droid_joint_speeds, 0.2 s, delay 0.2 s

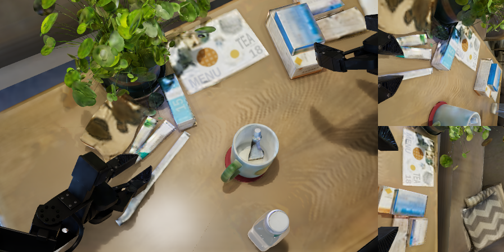R joints 61 -71 -39 -132 -86 21 -30, 429 -385 222, 76 2 -64, 3 -100 0, 108. L joints -19 37 -46 -90 17 17 -34, 434 30 42, 28 -77 -57, -94 -35 1, 34. Camera 161 68 882, 33 -18 -92, -48 -88 0

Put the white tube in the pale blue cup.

[0.00, 0.00, 0.00, 0.00, 0.00, 0.00, 0.00, 0.01, -0.08, -0.07, -0.01, 0.12, -0.01, -0.01, -0.04, 0.67]
